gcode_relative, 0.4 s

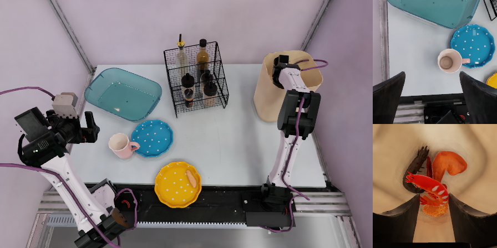R 443 -401 54, 19 -29 -94, -65 -75 10, 44. L 186 354 290, 81 -7 -58, -8 -100 1, 86. Camera -198 -23 943, 52 4 -86, 1 -100 -4

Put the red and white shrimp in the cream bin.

T1 G91 G1 X-0.2 Y-0.1 Z-0.4 A0.0 B0.0 C0.0 S0.0
